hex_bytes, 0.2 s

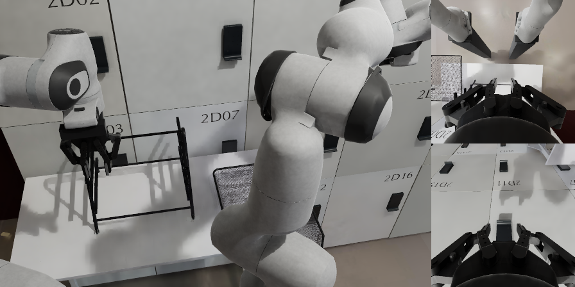R 437 633 1098, -12 66 75, -99 0 -16, 63. L -279 737 707, 4 98 -19, -98 0 -20, 36. Camera 1063, 0 68 73, 100 0 0

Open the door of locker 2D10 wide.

8048047FD8008008004167FF7F98017FB80C7FB934
